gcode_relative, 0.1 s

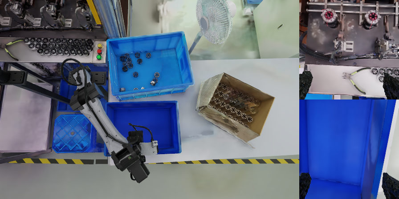R -358 -527 87, 15 -22 -96, -99 -10 -13, 93. L 276 273 320, 48 1 -88, 1 -100 -1, 94. Camera -298 -542 851, 20 -4 -98, -1 -100 4

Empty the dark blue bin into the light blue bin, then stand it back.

M2
